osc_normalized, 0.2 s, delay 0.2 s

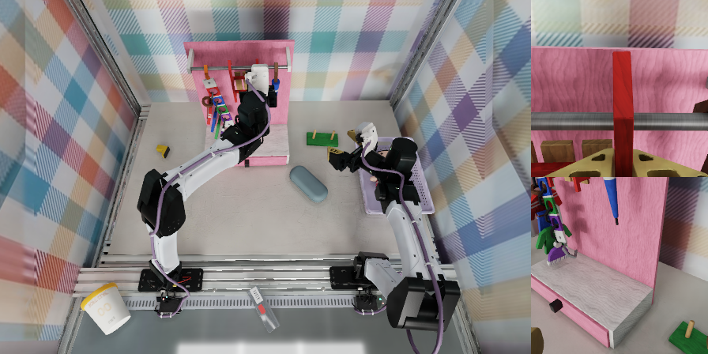R 324 -218 301, 76 63 -18, 64 -77 0, 81. L 490 17 397, 100 1 7, 1 -100 4, 7. Camera -161 1 954, 50 0 -87, -1 -100 -1

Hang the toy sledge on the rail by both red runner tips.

[0.000, 0.000, 0.000, 0.000, 0.000, 0.000, -0.77, 0.026, -0.002, -0.016, 0.007, 0.006, 0.013, 1.00]
